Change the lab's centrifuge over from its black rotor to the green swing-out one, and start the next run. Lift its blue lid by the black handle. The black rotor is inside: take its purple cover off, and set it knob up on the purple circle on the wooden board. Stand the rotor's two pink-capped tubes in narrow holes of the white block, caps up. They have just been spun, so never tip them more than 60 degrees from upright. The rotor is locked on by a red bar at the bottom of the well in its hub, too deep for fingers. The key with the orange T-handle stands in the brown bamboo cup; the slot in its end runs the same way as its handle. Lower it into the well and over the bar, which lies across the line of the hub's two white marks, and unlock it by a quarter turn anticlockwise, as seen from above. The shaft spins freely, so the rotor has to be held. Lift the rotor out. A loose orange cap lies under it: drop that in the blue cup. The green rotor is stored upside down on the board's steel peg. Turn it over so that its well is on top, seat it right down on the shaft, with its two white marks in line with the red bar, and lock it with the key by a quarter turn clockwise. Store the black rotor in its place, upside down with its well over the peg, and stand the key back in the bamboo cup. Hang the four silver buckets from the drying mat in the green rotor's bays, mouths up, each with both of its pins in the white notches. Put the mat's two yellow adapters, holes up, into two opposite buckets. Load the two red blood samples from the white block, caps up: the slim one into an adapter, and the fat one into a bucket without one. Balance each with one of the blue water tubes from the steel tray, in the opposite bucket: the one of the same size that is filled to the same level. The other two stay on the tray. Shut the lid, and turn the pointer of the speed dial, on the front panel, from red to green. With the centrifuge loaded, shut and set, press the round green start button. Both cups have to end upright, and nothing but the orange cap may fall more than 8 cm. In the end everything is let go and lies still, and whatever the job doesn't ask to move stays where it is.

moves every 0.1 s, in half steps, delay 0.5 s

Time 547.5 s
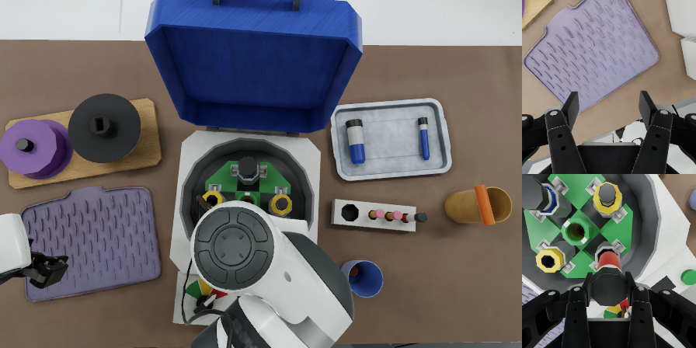C580 R494661243501600499570498428041e580580161 L410647236500600499591500458064e400578117

R497534503
R497534503
R497534503
R495536503
R495534503
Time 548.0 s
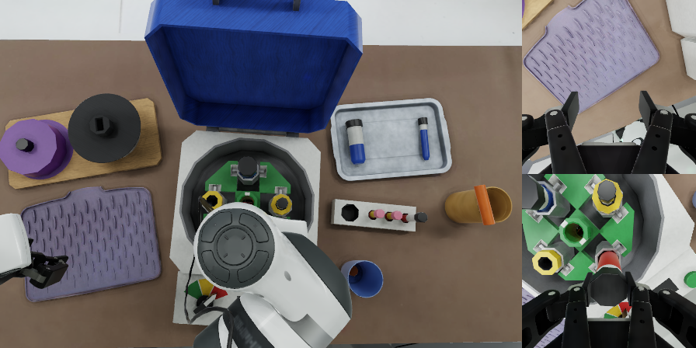C580 R494664243501600499570499428041e580580161 L410647236500600499591500458064e400578117

R495536503
R495538503
R495540503
R495542503
R495544503
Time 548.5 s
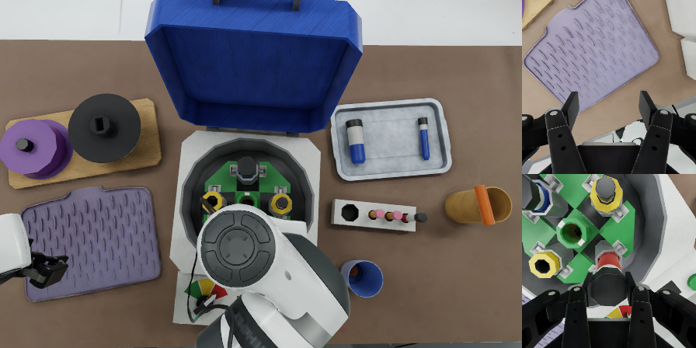C580 R494666243500600499570499428041e580580161 L410647236500600499591500458064e400578117

R496542501
R496544501
R496544501
R496540501
R496540501
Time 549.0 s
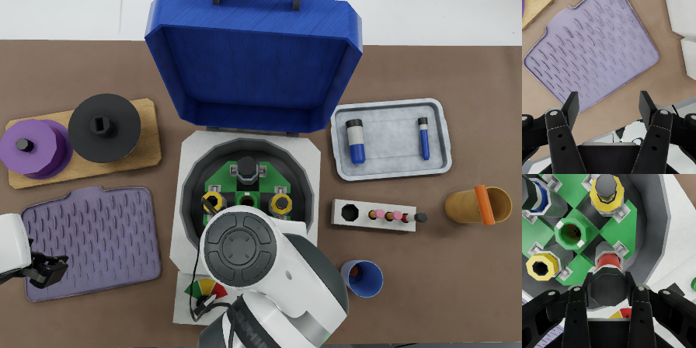C580 R494669243500600500570500428041e580581161 L410647236500600499591500458064e400578117

R495540503
R493538502
R493534502
R493528502
R493524502
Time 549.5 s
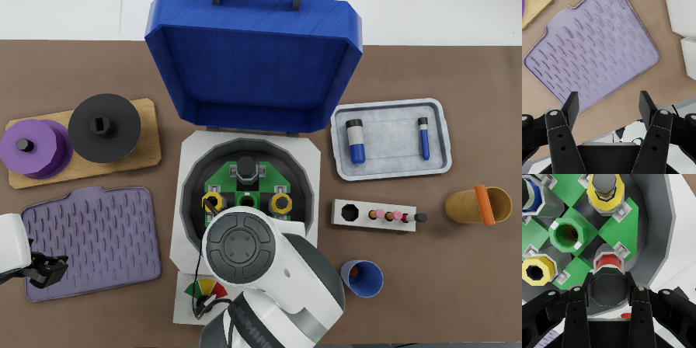C580 R495672243500600499570499428041e579581161 L410647236500600499591500458064e400578117

R493524502
R493520502
R495514503
R496506501
hold
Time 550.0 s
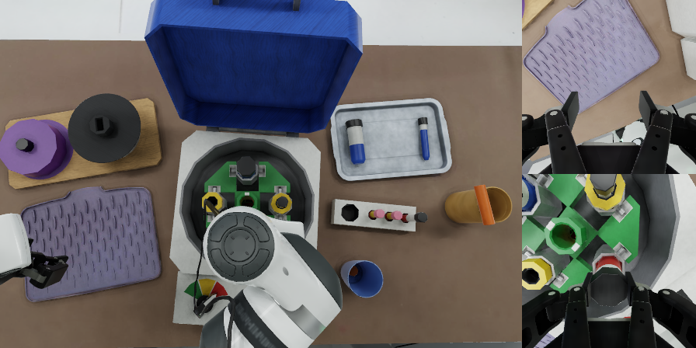C580 R495675243500600499569499428041e579581162 L410647236500600499591500458064e400578117

R498496499
R500494500
R500494500
R500494500
R500496500
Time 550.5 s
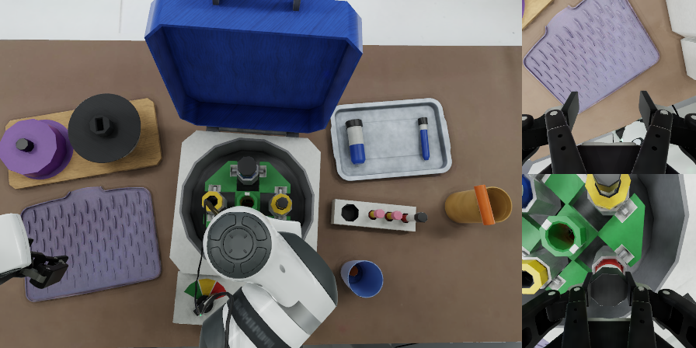C580 R494678243500600500570500428041e578582162 L410647236500600499591500458064e400578117

R500496500
R500496500
R500496500
R500496500
R502496501
R502496501
R502496501
R502496501
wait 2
R504498499
R504498499
R504500499501500498522
R502500499501500498522
R502500499501500498522
R502500499501500498516
R504502499
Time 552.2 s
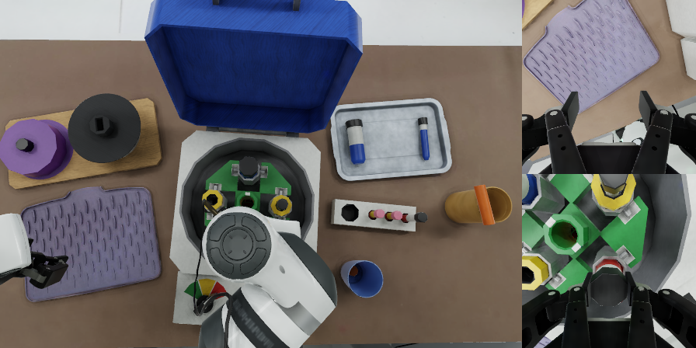C580 R493677243500600500570500429041e578582162 L410647236500600499591500458064e400578117

R504504499
R502506499
R502506501
R502506501
R501504502
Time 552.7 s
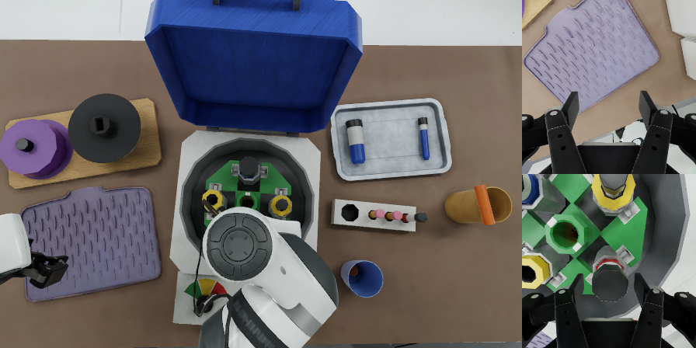C580 R493676243500600500570500429063e578581162 L410647236500600499591500458064e400578117

R501504502
R501504502
R501494502
R501484502
R512460503501498498500
R519434505500496500500
R539418508500490500500
R558412509501484502500
R577428512501480502500
R590446511499480502500
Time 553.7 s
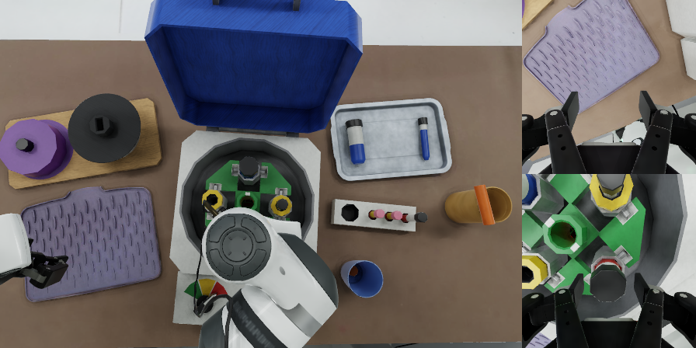C580 R494675243501600500570499429063e580581161 L410647236500600499591500458064e400578117

R599468509499480502500
R603484509499480502500
R604494505499478502483
R605496503501478502483
R603496502501478502484
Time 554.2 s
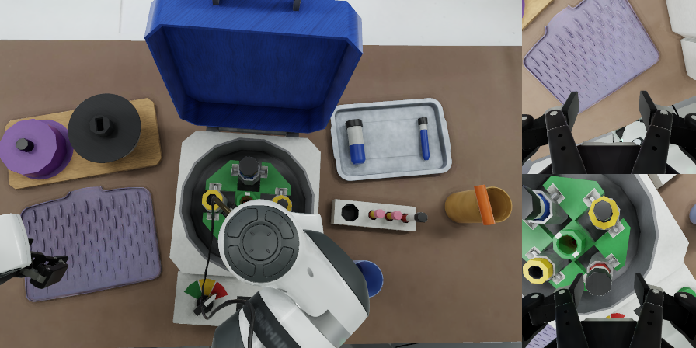C580 R505662246501600500576499435063e585578158 L410647236500600499591500458064e400578117

R603498502501478502500
R600500504503478503500
R598502505503478503500
R597504507503480505500
R595504507505480505500
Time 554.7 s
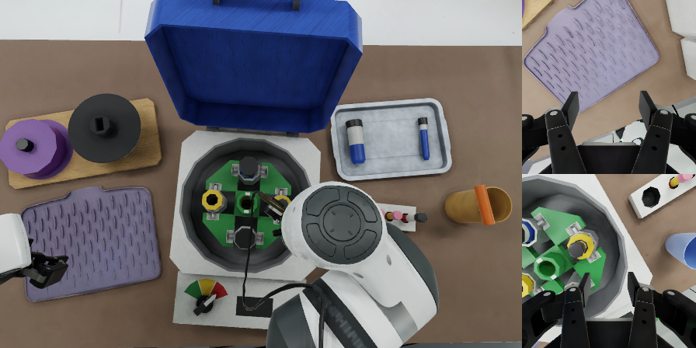C580 R522661248502600499583498444046e593576155 L410647236500600499591500458064e400578117

R597506509505480505500
R597508509505478505500
R595510507505478505500
R595512508505478505500
R593514508505478505500
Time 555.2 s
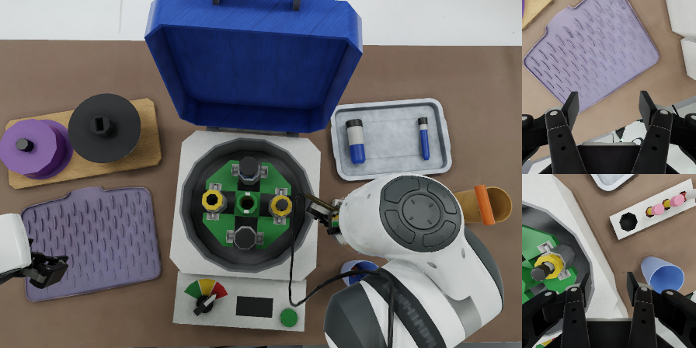C580 R540662250502600498589497454046e600575151 L410647236500600499591500458064e400578117

R593514508505478505500
R591516507505480503500
R591518507505480503500
R589522509505480503500
R587524508505478505500
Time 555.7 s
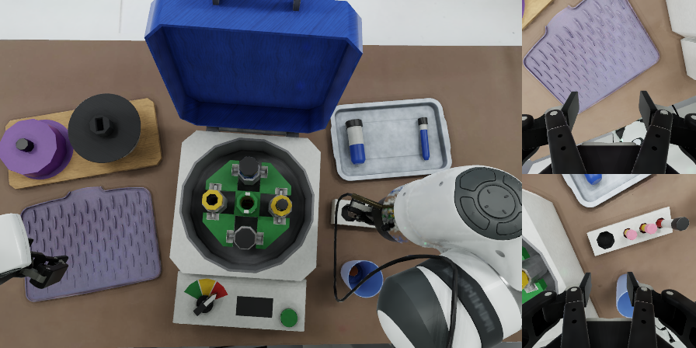C580 R559665253502600498594497466046e606574148 L410647236500600499591500458064e400578117

R561516506505484505500
R553518504505486503500
R545518503507486504500
R542520505507486504500
R532514502507490504500
